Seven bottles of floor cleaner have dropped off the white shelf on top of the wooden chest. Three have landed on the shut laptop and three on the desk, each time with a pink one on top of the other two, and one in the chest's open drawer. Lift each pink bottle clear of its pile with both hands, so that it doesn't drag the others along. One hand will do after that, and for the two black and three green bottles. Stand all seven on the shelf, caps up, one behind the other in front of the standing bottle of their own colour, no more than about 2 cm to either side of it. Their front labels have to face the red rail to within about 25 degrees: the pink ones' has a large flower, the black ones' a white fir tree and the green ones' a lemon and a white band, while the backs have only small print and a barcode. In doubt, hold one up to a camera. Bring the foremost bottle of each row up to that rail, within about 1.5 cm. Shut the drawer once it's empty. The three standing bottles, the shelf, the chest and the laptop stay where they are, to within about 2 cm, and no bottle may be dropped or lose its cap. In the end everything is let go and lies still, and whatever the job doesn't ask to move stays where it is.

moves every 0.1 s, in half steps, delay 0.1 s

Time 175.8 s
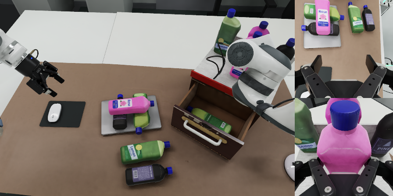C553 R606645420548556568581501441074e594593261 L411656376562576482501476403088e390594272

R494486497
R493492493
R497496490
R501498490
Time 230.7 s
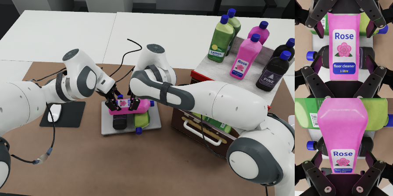C553 R473702393464593497511501401088e572624303 L463701392539592505511500401088e402597284

R504494500
R504496498
R504498498
R504500498
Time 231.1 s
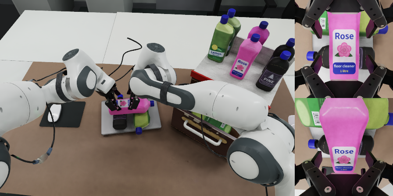C553 R473701393464593497511501401088e572624302 L463701392539592505511501401088e402597284

R506502497
R506502497
R504502498
hold
hold
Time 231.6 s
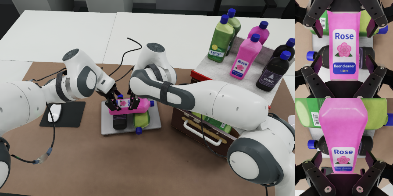C553 R473701393465594497511501401088e571624302 L463701392539592505511501401088e402597284

hold
hold
R502514502 L500514500
R504528504 L500528498
R502542504 L502540500
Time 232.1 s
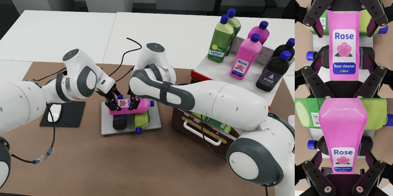C553 R474701393465594497511501401088e571624302 L463702392539592505511500401088e402597285

R500552502 L502548498
R496558502 L502552496
R492560505 L499554494
R490556505 L497548490
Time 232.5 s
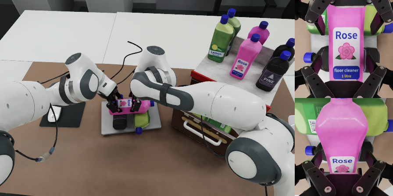C553 R475707393467594496511499401088e571625303 L463709393539592504511500401088e402599288

R490550505 L495542490
R490536505 L495528488
R490526505 L495516490
R490516505504500502463 L497506490502500500463
